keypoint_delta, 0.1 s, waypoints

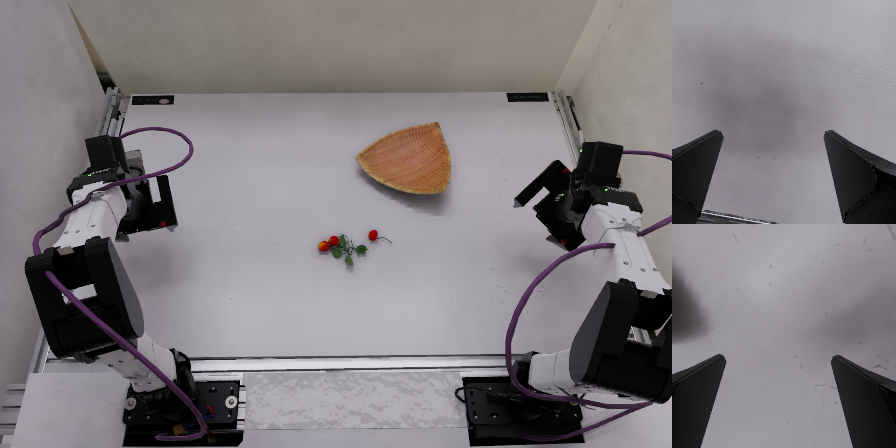R 386 836 506, 9 83 55, 70 34 -63, 88. L -383 870 504, -13 91 40, 96 2 27, 87. Camera 963, 0 86 51, 100 1 0

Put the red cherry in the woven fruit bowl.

R491499501520516472470487527
